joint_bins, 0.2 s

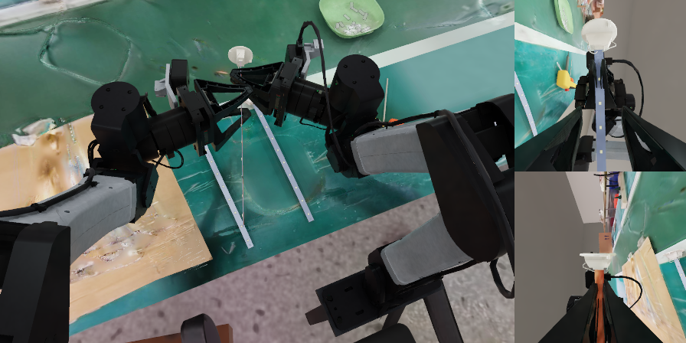R joints -1 90 26 65 -48 93, 370 -111 200, 68 73 1, -2 4 -100, 9. L joints -28 103 48 50 56 -86, 318 -96 204, 10 -99 -5, 1 -5 100, 55. Camera 5 19 695, 37 -18 -91, -37 -93 3

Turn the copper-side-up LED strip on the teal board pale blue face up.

128 128 128 128 128 128 0 128 128 128 128 128 128 143
